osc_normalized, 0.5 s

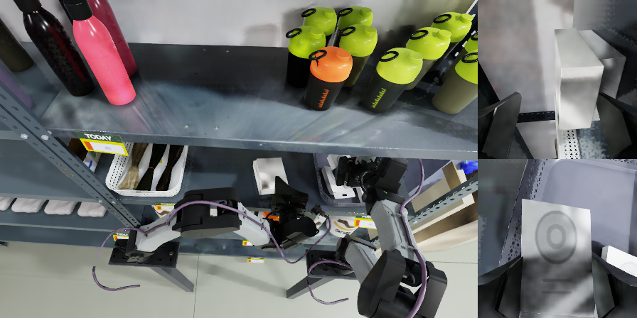R 284 -336 106, 86 19 -47, 22 -98 0, 67. L 221 -110 74, 99 -7 -7, -7 0 -100, 87. Camera -177 1 820, 56 3 -83, 6 -100 0

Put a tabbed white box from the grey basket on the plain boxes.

[-0.052, 0.291, 0.185, 0.057, -0.183, -0.032, 0.38, -0.224, 0.036, 0.037, -0.005, -0.004, -0.029, -1.00]
